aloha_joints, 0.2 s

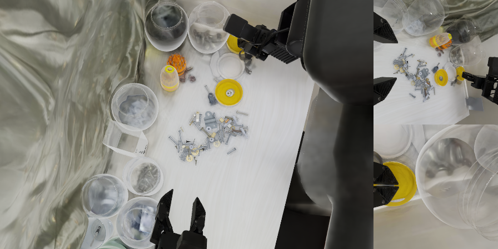R joints 38 -7 1 -110 -11 43 -28, 161 -341 42, 33 -39 -86, -18 -92 35, 2. L joints 36 25 12 -109 -16 -25 -71, 193 168 217, 13 -77 -63, -98 0 -20, 56. Camera 183 169 1049, 6 -20 -98, -96 -29 0
[0.631, 0.433, 0.209, -1.906, -0.278, -0.435, -1.236, 0.54, 0.660, -0.115, 0.016, -1.913, -0.195, 0.749, -0.487, 0.02]

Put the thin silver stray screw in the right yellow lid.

[0.631, 0.433, 0.209, -1.906, -0.278, -0.435, -1.236, 0.54, 0.618, -0.168, 0.041, -1.838, -0.240, 0.709, -0.519, 0.15]
